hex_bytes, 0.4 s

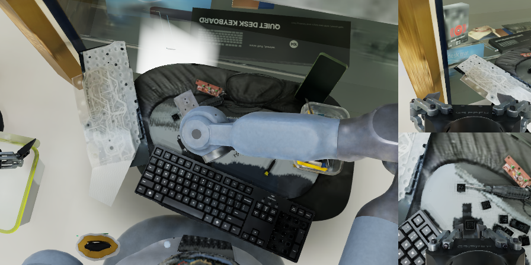R -12 1214 241, -7 99 14, 88 0 47, 25. L -406 1077 240, 42 59 68, 85 -1 -52, 103. Camera 1233, 0 98 21, 100 0 0

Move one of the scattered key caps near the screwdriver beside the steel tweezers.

800800800800800800FE2800800800800800800000
